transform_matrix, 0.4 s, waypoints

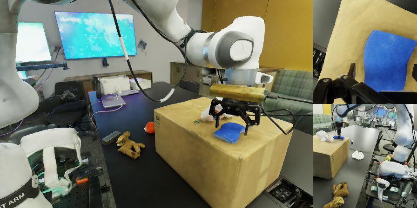R 651 -94 280, -1 0 -100, -49 87 0, 88. Camera 242 -427 560, 36 87 -35, 92 -39 -4
matrix: -0.869 -0.494 -0.010 0.651 -0.494 0.869 -0.001 -0.094 0.009 0.004 -1.000 0.280; gripper: 0.088

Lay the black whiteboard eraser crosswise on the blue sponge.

matrix: -0.868 -0.497 -0.008 0.649 -0.497 0.868 0.007 -0.091 0.003 0.010 -1.000 0.304; gripper: 0.089
